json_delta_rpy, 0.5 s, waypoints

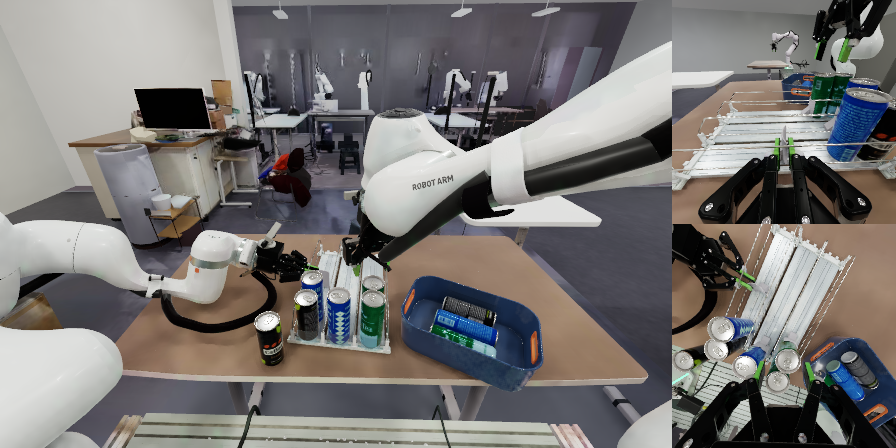R 355 -54 184, 19 7 -98, 32 -95 0, 67. L 490 95 65, -13 -97 -21, -99 13 1, 13. Camera -155 7 569, 88 3 -47, 3 -100 -1

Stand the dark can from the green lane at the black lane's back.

{"right": {"position": {"x": -2.2, "y": -7.9, "z": 0.5}, "rotation": {"roll": 0.0, "pitch": 0.0, "yaw": 0.1}}, "left": {"position": {"x": -0.1, "y": 0.1, "z": 0.2}, "rotation": {"roll": 0.0, "pitch": 0.0, "yaw": 0.1}, "grip": 0.14}}
